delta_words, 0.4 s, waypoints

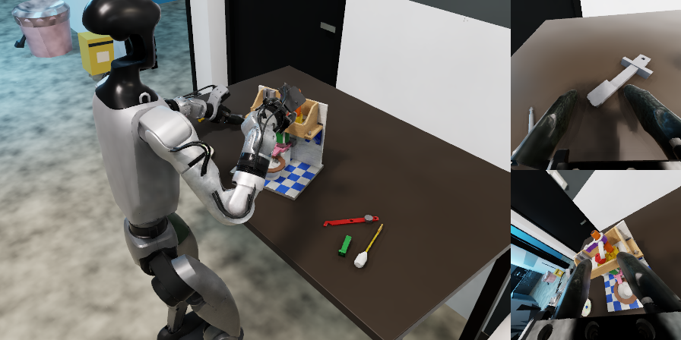R 71 536 959, 38 26 89, 72 52 -46, 37. L -70 759 1310, 72 47 51, 58 -1 -82, 67. Camera 783, 0 60 80, 100 0 0

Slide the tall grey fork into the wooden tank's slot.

R right 0 close 1 L right 3 down 3 away 1 tipaway 0 open 1
